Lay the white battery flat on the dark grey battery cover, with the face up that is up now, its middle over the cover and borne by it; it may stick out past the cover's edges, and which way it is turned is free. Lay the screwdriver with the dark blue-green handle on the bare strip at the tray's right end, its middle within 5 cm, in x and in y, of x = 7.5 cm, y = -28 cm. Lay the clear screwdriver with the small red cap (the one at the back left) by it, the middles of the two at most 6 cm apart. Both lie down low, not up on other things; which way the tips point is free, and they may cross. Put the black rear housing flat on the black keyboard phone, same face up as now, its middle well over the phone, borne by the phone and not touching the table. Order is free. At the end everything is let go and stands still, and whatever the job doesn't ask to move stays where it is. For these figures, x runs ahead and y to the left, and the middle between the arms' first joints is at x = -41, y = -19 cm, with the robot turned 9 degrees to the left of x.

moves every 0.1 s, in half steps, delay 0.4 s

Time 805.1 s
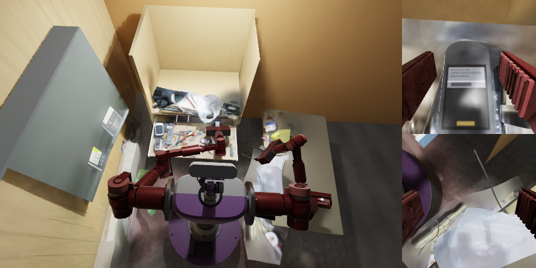C561 R597812385475594523568500574075e654803314 L530827450499567575600499502050e444784367

L501482480
L501482480
L499484482e493486514
L499490490e493486514
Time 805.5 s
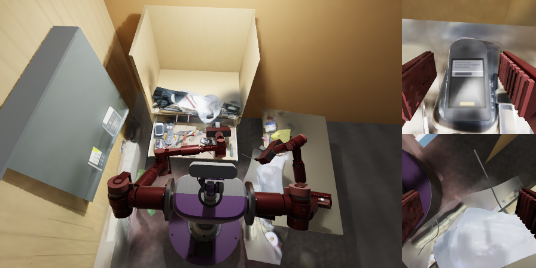C561 R597812385475594523568500574075e654803314 L530824447499567574600499502050e443782369

L498496500
hold
hold
L498500494e494504498
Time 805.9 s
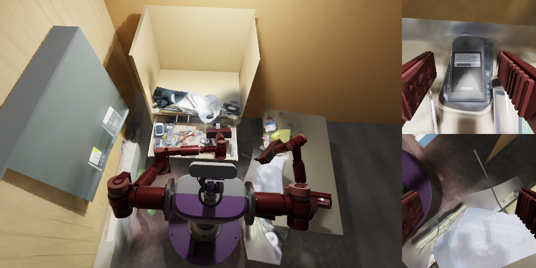C561 R597812385475594523568500574075e654803314 L530820442499567574600499502050e442781370

L487500477500504502500e482516493
L472500453498508502500e463532486
L455498434498508502500e449544477
L438490423500506502500e440552469
L424484416500506502500e432554461
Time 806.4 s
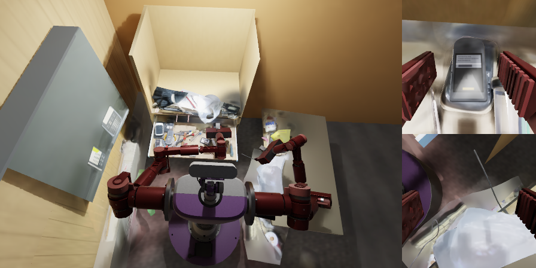C561 R597812385475594523568500574075e654803314 L530819442499567575600499502050e441781371

L414478414e428554456
L408472417500502498500e429550452
L406470423e431544451
L413472434e442534455
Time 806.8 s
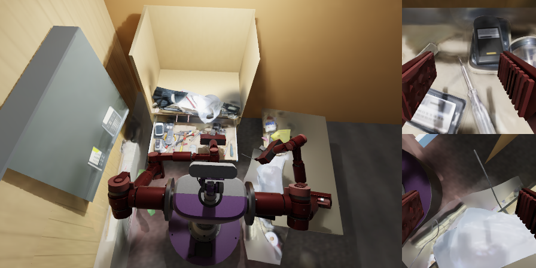C561 R597812385475594523568500574075e654803314 L519817427502567575600501496050e430790365

L431478451500498498500e456524464
L458488470e473514477
L483496489e488506491
L496498498
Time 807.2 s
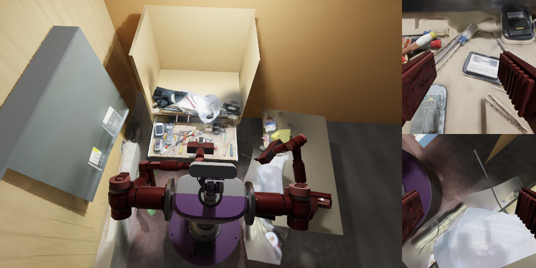C561 R597812385475594523568500574075e654803314 L502811412504566575600501494050e417799357

hold
hold
hold
hold
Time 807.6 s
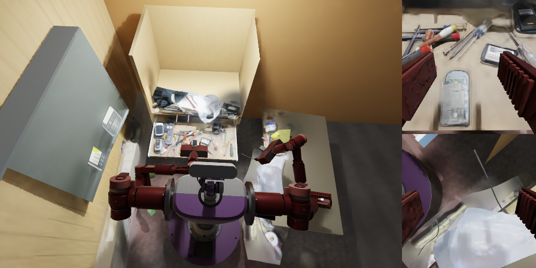C561 R597812385475594523568500574075e654803314 L493808405504566575600500495050e411803352

hold
hold
hold
hold
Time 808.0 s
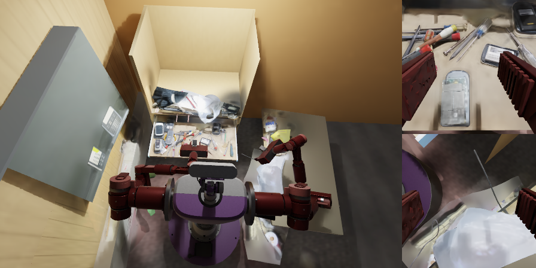C561 R597812385475594523568500574075e654803314 L493808405504566575600500495050e411803352

hold
hold
hold
hold
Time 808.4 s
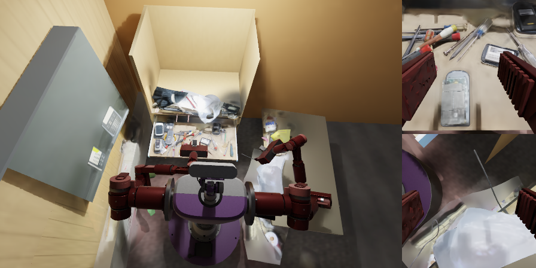C561 R597812385475594523568500574075e654803314 L493808405504566575600500495050e411803352

hold
hold
hold
hold
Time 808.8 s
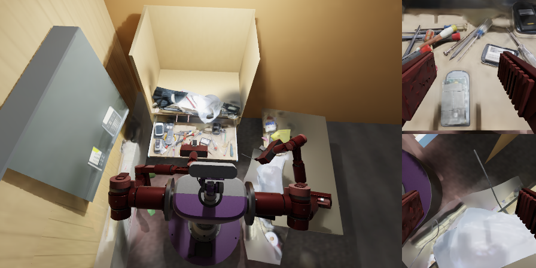C561 R597812385475594523568500574075e654803314 L493808405504566575600500495050e411803352

done
